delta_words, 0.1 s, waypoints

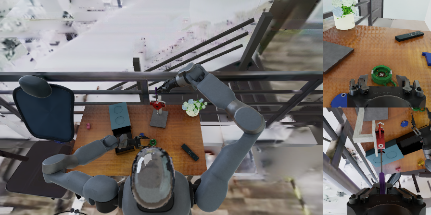R -40 851 685, -71 68 18, -26 -2 -96, 13. L -108 1239 499, 85 50 20, 23 0 -97, 65. Camera 1268, -1 84 55, 100 1 0

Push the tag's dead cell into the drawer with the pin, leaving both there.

R up 1 near 1 tipaway 0 close 13 L right 5 down 6 away 1 tipaway 0 open 1
